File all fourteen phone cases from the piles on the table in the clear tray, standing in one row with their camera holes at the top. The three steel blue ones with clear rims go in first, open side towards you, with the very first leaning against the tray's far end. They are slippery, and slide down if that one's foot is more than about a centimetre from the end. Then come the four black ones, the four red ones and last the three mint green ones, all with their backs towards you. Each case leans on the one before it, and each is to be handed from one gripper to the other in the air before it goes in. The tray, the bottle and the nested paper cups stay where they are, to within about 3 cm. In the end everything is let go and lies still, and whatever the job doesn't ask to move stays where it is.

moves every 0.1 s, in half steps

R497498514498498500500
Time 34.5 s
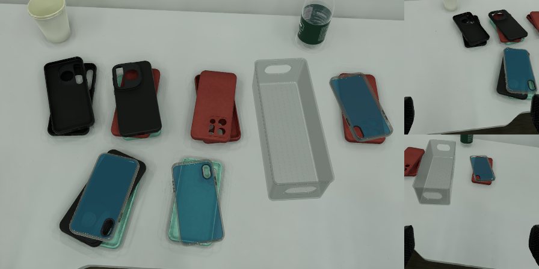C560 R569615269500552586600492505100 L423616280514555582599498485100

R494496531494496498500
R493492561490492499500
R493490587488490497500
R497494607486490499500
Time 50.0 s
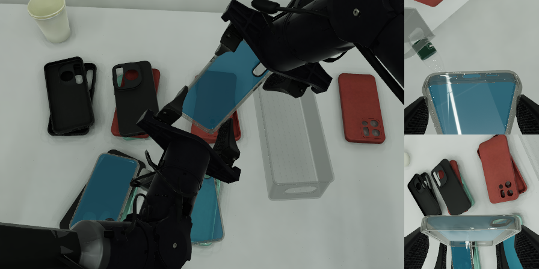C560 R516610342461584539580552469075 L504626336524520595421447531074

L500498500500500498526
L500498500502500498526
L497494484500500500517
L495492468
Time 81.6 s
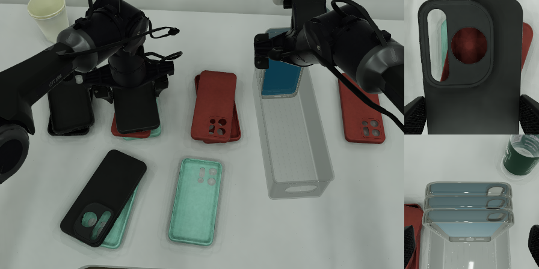C560 R541639373496582558600500506099 L470661367493598518598504519078

R481434441486512519500 L524448422522520542490
R460438433475518532500 L530458405528526550490
R440448429465520543500 L530460405538532549490
R428448428464518547500 L531456415544536545490
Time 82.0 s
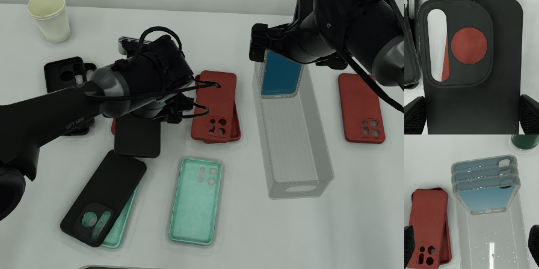C560 R535630363488588547599516495099 L474654351470589534595530506078

R420456424462514547500 L538450425551544534490
R413464421460510547500 L546446430552550526490
R409476417458508548500 L554446429552556518490
R407482417458506548500 L560448429549558510490
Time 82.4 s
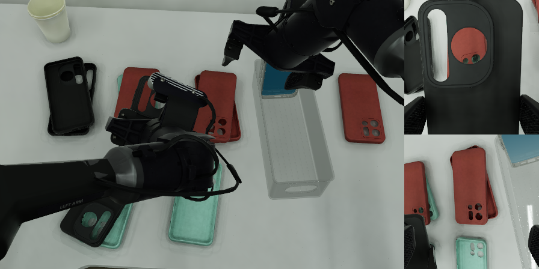C560 R521626351467591527591538482099 L481646338471570565588546489078

R407488419459504543500 L558454429543558505490
R409492419461502539500 L559460431536556501490
R424508426470500527500 L548470444528546498490
R436522433479500516500 L538476455520536496490
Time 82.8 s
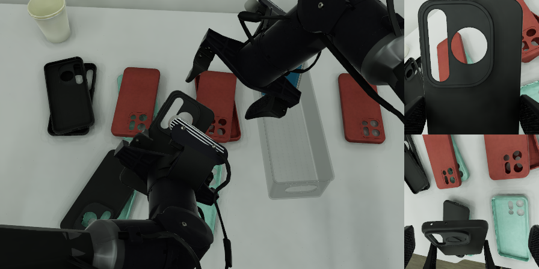C560 R507627339451586511582550471099 L489641328491556582581552474078

R454526448489500509500 L524486472512520495490
R463522461 L513492485506510496490
R472514474 L505496494502506498490
R478510480 L504496496
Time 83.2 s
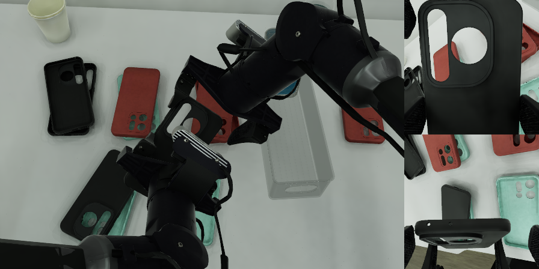C560 R502631333449586507581550470099 L491640326496553584581552471078

R485502487 L504496496
R491498493 L504496496
R496494496 L502498496
R498492496 L502498496
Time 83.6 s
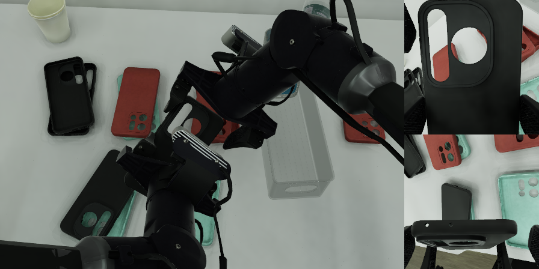C560 R500632332449586507581551470099 L492639325498553585580552470078

R498492496
R498494496
R498494498
hold
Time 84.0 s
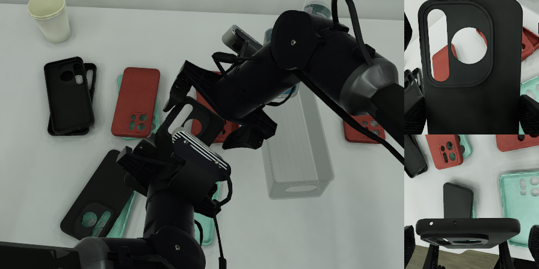C560 R500631332448585508580551470099 L492639325498553585580552469078

hold
hold
hold
hold
R500502500500500498469
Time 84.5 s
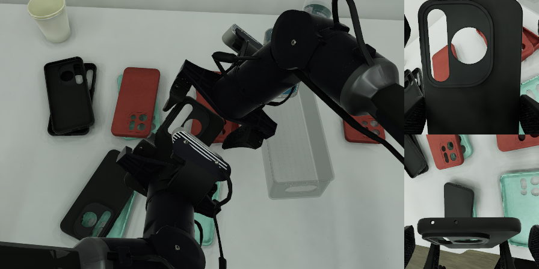C560 R500631332448585508580552469093 L492639325498553585580551469078

R500502500500500500469
R500500500500500500482
R502502500500500498490
R502500500500500498490
R502500500500500500490
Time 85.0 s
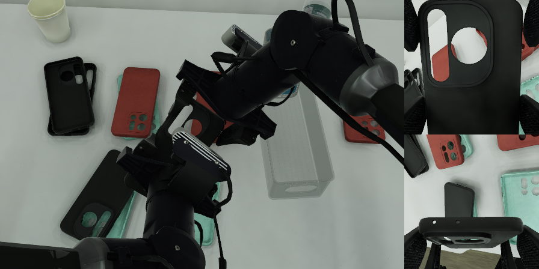C560 R500631332448585508580552469079 L492639325498553585580551469078

L500500500500498500522
L500500500500498500522
L501490486500500500514
L504480474
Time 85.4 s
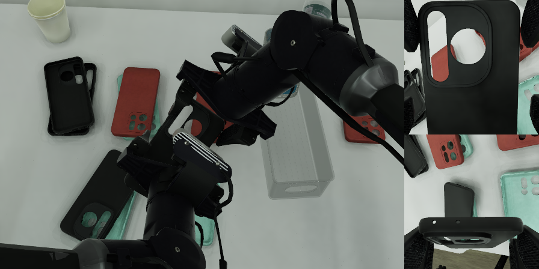C560 R500631332448585508580552469079 L492639324499553585580551469098

L491474463492492505500
L479472462483484511500
R505488514508498497490 L464492481463474517500
R510476525514496495490 L456514498447470520500
